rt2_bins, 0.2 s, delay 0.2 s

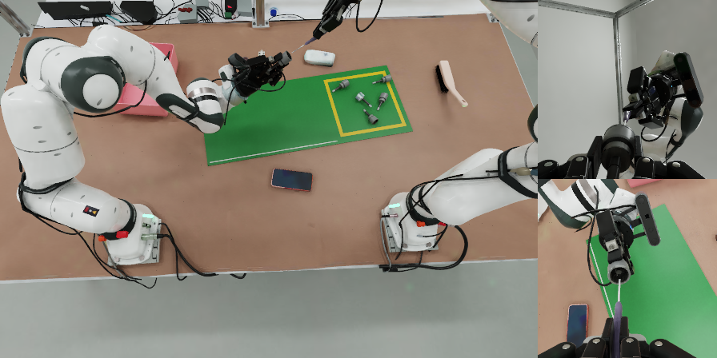R 430 -143 456, -12 47 -88, 96 -18 -23, 10. L 423 -46 365, 8 -78 62, -5 62 79, 32. Camera -174 26 1018, 31 -2 -95, -4 -100 1

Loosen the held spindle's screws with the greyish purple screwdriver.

0 127 132 127 128 128 128 254 128 127 128 128 128 128 255
